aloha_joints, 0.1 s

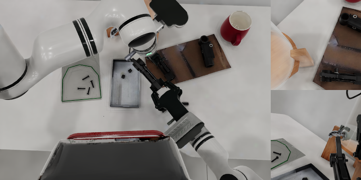R joints -9 99 -153 -88 71 -27 -69, 327 -88 106, 81 46 -37, 58 -74 35, 30. L joints -86 -112 129 55 -59 -72 -17, 411 -64 155, 26 -16 -95, -76 -64 -11, 10. Camera 105 -15 796, 29 0 -96, -1 -100 0
[-1.498, -1.961, 2.247, 0.958, -1.030, -1.261, -0.300, 0.16, -0.159, 1.728, -2.676, -1.527, 1.242, -0.467, -1.201, 0.48]

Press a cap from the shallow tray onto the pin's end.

[-1.488, -1.963, 2.254, 0.990, -1.021, -1.262, -0.338, 0.00, -0.159, 1.728, -2.676, -1.527, 1.242, -0.467, -1.201, 0.00]
